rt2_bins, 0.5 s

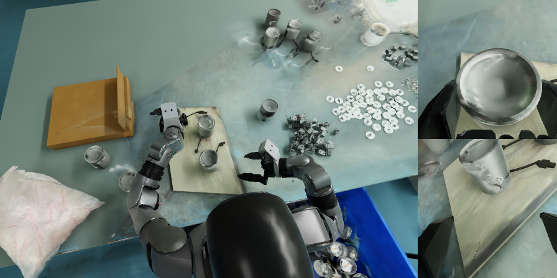R 197 -94 74, 32 80 -50, 76 -53 -36, 80. L 433 103 57, 84 -6 -53, -6 -100 1, 61. Camera 30 54 712, 40 -8 -91, -20 -98 0

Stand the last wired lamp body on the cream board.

0 128 128 128 128 128 128 1 128 129 126 127 127 129 190
